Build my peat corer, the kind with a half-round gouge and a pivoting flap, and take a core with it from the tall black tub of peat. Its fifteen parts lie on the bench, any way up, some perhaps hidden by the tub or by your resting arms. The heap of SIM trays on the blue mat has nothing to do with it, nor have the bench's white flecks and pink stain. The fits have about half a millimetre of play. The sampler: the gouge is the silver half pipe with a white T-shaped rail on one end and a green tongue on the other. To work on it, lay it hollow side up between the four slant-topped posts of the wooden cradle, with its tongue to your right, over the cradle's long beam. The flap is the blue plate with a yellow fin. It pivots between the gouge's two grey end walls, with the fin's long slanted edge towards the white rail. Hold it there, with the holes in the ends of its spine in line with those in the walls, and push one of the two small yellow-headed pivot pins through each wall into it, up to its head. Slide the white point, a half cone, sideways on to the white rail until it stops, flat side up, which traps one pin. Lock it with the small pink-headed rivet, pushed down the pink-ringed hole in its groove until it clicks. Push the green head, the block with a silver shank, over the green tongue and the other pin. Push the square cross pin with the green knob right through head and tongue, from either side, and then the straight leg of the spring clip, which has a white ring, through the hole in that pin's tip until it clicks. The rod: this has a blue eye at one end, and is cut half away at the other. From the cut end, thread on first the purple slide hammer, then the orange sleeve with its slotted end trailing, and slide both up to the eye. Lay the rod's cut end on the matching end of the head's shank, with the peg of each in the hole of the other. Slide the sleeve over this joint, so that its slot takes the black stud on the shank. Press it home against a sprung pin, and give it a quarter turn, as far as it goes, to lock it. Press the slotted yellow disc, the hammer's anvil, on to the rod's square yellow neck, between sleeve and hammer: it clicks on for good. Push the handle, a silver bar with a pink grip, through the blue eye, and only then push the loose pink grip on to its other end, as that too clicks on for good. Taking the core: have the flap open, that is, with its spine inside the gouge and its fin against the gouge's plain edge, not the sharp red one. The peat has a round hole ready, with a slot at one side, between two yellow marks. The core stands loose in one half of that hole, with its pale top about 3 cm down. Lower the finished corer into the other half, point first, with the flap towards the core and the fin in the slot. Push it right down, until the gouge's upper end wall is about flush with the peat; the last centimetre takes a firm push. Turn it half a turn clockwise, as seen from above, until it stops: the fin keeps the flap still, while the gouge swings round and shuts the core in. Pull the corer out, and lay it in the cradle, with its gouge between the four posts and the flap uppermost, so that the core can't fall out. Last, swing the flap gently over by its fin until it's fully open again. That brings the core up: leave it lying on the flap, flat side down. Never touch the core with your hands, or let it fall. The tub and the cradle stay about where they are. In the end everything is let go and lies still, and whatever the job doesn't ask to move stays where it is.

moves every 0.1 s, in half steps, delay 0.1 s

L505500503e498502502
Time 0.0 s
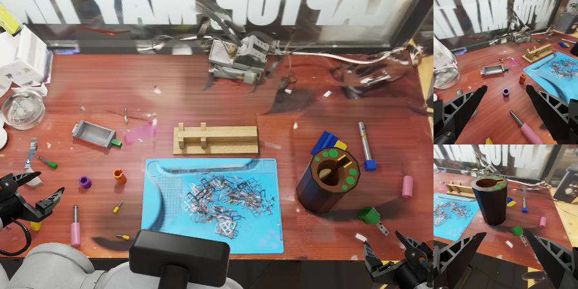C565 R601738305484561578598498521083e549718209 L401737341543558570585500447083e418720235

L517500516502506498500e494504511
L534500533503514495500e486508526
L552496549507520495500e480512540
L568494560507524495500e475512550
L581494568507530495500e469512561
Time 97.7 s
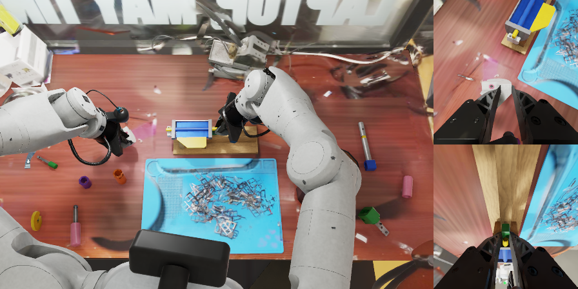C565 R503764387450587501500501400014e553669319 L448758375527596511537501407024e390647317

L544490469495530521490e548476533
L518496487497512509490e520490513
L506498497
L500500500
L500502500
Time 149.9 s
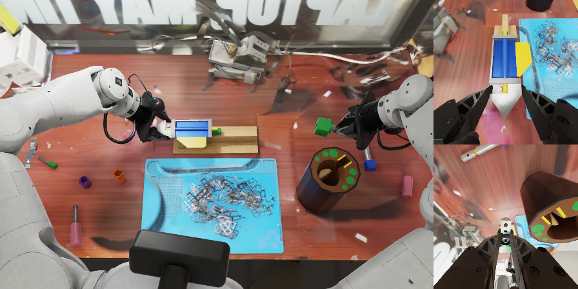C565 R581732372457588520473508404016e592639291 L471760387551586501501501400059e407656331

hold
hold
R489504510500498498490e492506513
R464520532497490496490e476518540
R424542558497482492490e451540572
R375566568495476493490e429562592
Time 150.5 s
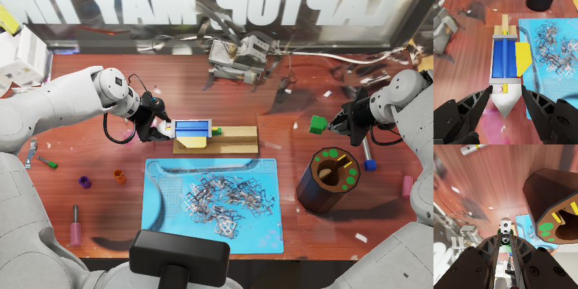C565 R574736378459590516479508403016e586644297 L471760387551586501501501400059e407656331

R332586563494474499490e414582594
R305598545493474507490e403598582
R305596520492480511490e405600563
R334578502492486513490e419584541
R394548494494492511490e448556520
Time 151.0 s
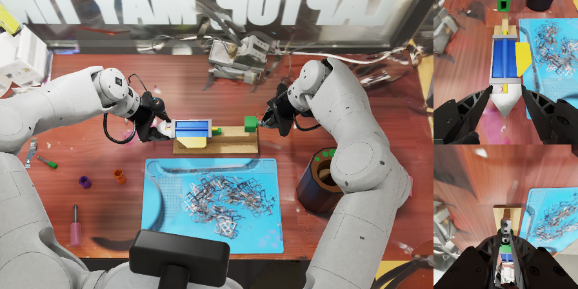C565 R528757387452588502499502400016e568661315 L471760387551586501501501400059e407656331

R459520498e479526507
R494504503
hold
hold
hold
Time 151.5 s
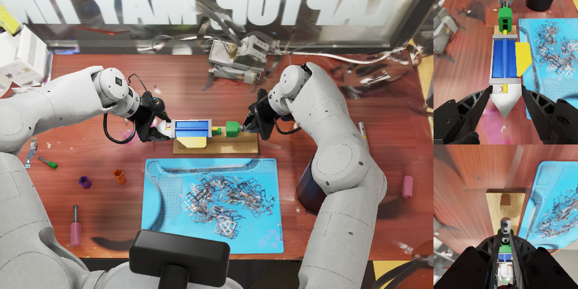C565 R523760387450587501500501400016e563667317 L471760387551586501501501400059e407656331

R492502501e496502501
R484506500e488506504
R482508501e486506504
R490506500e490506504
hold
hold
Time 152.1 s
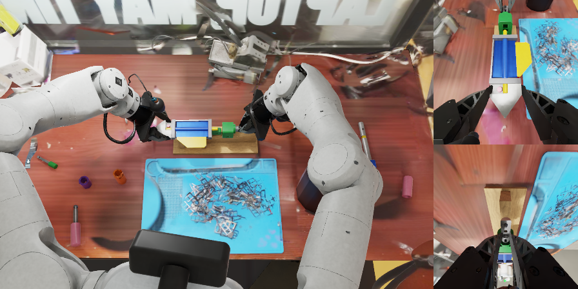C565 R521761387450587500500500400016e561667317 L471760387551586501501501400059e407656331

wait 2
R498500500
R494500501
R494500499
R492500499
R492500499
R490498502
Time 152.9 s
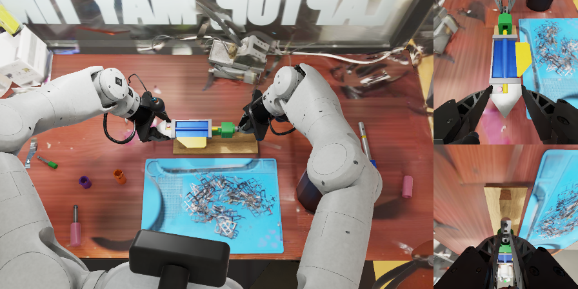C565 R520761387450587501500500400016e561667317 L471760387551586501501501400059e407656331

R490498500
R490498500
R492498499
R490498500
R490498500
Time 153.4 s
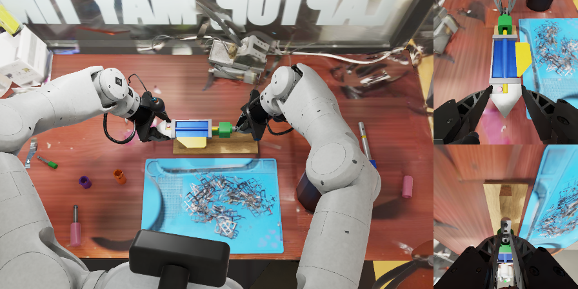C565 R518761387450587501500500400016e561667317 L471760387551586501501501400059e407656331

R490500500
R490500500
R488498500
R490498500
R490500500
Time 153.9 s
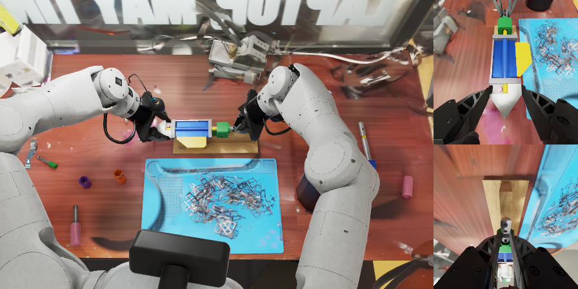C565 R516761387450587501500500400016e560667318 L471760387551586501501501400059e407656331

R492500499
R490500500
R490500500
R488500500
R492500499
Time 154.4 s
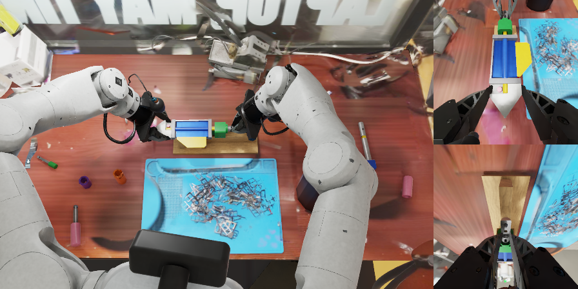C565 R515761387450587500500500400016e559667318 L471760387551586501501501400059e407656331

R490500500
R490500500
R488500500500498500490
R488500500
R490500500
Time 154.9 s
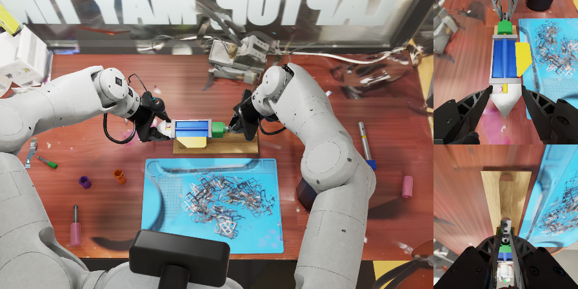C565 R513761387451587500500500400016e558667318 L471760387551586501501501400059e407656331

R492500499
R494500499
R494500499
R494500499
R494500499
R494500499
R494500499
R494500499
R494500499
R496500499
R500500500
L500500500500500500514
L500500500500500500513
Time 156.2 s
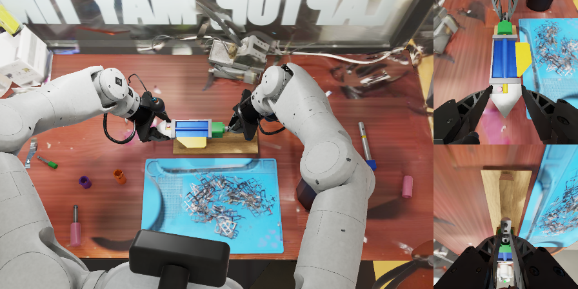C565 R513761387451587500500500400016e558667318 L471760387551586501501501400060e407656331

L500500500500500500511
hold
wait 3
L496494501
L494488501
L492486501
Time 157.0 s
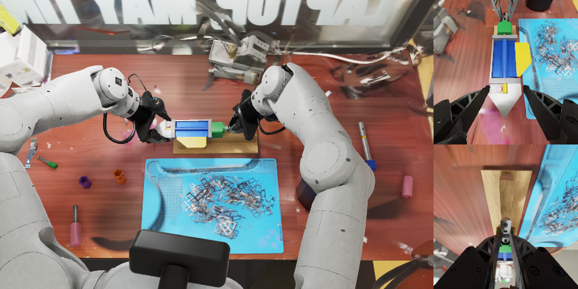C565 R513761387450587500501500400016e558667318 L471760387551586501501500400071e407655331

L492486501
L492488501
L492488501
L494492501
L494492501500500500473
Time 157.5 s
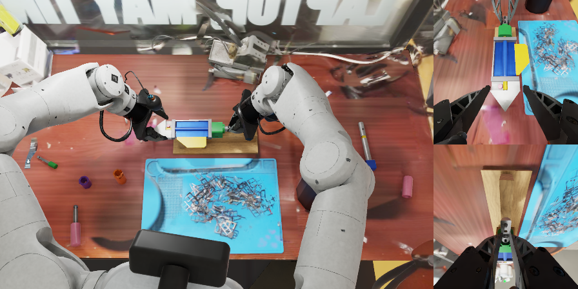C565 R513761387450587500501500400016e558667318 L469757387551586501501501400071e405654330

L494492499500500500473
L494492501502500500485
L494492501
L494492501
L496492501
